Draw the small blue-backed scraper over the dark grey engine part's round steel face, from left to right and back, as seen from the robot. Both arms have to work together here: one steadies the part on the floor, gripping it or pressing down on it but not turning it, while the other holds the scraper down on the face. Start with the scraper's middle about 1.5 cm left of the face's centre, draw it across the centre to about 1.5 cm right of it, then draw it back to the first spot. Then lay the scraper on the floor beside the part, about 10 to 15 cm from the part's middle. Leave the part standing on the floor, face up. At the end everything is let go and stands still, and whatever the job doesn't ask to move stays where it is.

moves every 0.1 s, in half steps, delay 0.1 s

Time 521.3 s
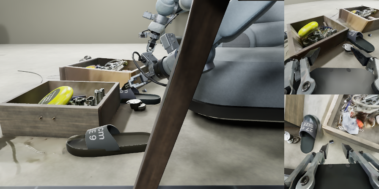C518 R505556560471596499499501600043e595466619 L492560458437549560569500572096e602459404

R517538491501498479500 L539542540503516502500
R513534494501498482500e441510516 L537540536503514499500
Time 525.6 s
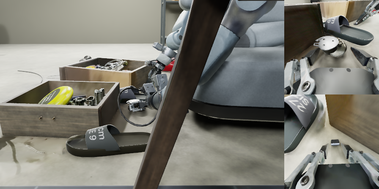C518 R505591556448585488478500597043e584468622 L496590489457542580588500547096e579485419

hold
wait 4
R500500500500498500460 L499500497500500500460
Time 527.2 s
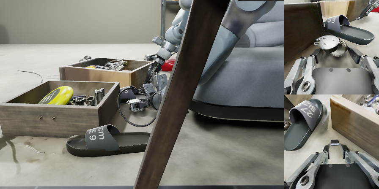C518 R506583555451586486471500596030e583463626 L496590489457542580588500547076e579485419

R488426477500488500490
R484436457501480498490
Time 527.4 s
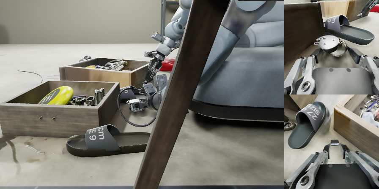C518 R506576553452586484467499594030e582461628 L496590489457542580588500547076e579485419

R482448445502472497490
R483464450498480499490
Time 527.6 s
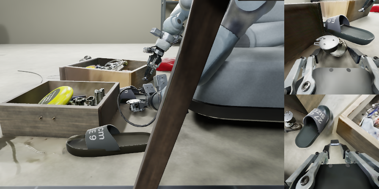C518 R504571548456588481458498591030e580460629 L496590489457542580588500547076e579485419

R483480447500480500490
R487492436502474497490
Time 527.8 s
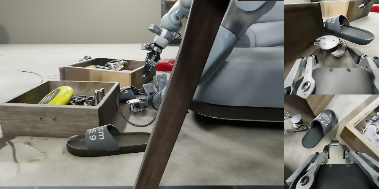C518 R503570544458588479452498588030e578462629 L496590489457542580588500547076e579485419

R483490439501478498490
R481492442501478498490
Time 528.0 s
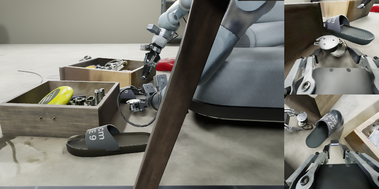C518 R502569538460589476445498583030e575465627 L496590489457542580588500547076e579485419

R485496432503472495490e436530482
R482496440502476497490e429522485
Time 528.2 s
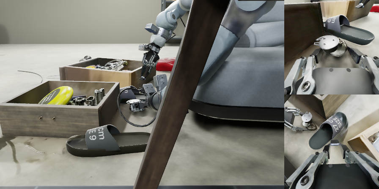C518 R501569531465590473437499578030e570468625 L496590489457542580588500547076e579485419

R480496441502476497490
R485500435503474495490
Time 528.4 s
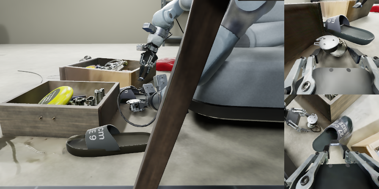C518 R500568523470591470430500571030e558470623 L496590489457542580588500547076e579485419

R481496442503476499490
R478498447504474500490
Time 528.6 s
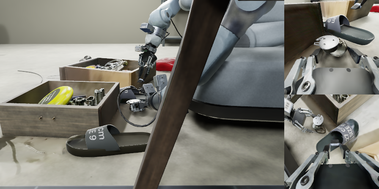C518 R498568518472591469425500566030e550470622 L496590489457542580588500547076e579485419

R482502440505472496490e351476468
R478498447505476499490e370474464
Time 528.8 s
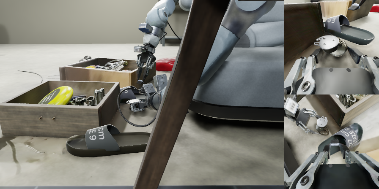C518 R498568511477592467419502559030e537468619 L496590489457542580588500547076e579485419

R475500452506476501490
R482504440505472496490
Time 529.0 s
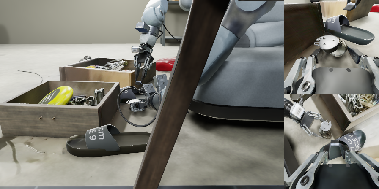C518 R496568504482592466414501550030e522465613 L496590489457542580588500547076e579485419

R484502446502476497490e396470444
R478512456504478500490
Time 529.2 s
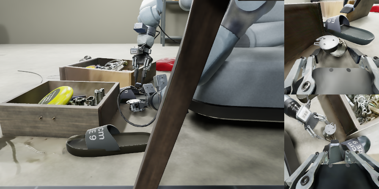C518 R495567499485592465410502544030e516464609 L496590489457542580588500547076e579485419

R488522462507478497490
R487520459504480498490e432478438
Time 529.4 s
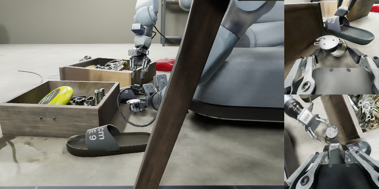C518 R495570495489593466407503537030e508462604 L496590489457542580588500547076e579485419

R485516475503486499490e442470453
R489516484504488500490
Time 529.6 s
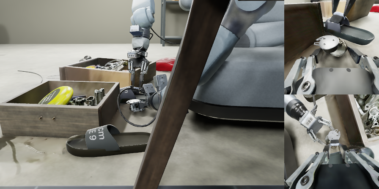C518 R494571491491593465405503532030e503460599 L496590489457542580588500547076e579485419

R492516486503490499490
R495514485501492498490e460474462
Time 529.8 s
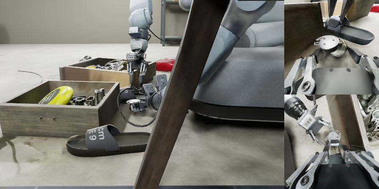C518 R494572489493594466404503528030e499458595 L496590489457542580588500547076e579485419

R493512489503494499490e457466460
R490508494503492502490
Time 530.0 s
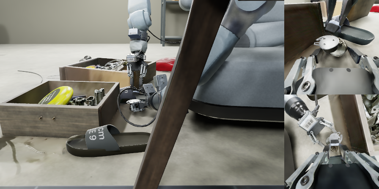C518 R493574487494594466403503526030e495456591 L496590489457542580588500547076e579485419

R491510495503494499490
R495510492501494498490e475478468
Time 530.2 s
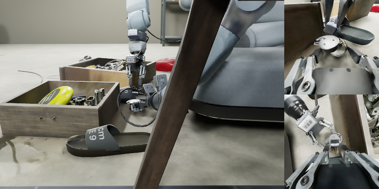C518 R493574487495594467403504524030e493454588 L496590489457542580588500547076e579485419

R493508489500494500490e472476465
R492506498
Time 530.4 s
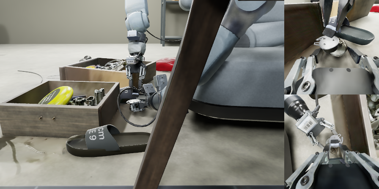C518 R493575485496594466402504522030e492453586 L496590489457542580588500547076e579485419

R495504504
hold
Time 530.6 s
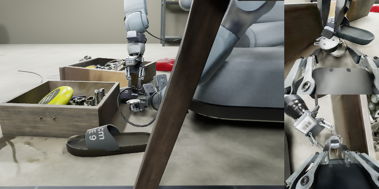C518 R493575485496594466402503521030e491452585 L496590489457542580588500547076e579485419

hold
hold
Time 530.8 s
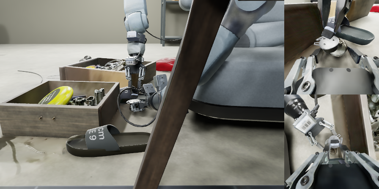C518 R493575485496594466402504521030e490452584 L496590489457542580588500547076e579485419

R498508485501500498508
R494516471
R496518472
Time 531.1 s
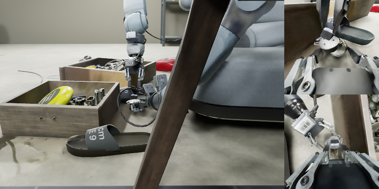C518 R492577483497594467402504521030e490453582 L496590489457542580588500547076e579485419

R497518486
R499512495e493498484
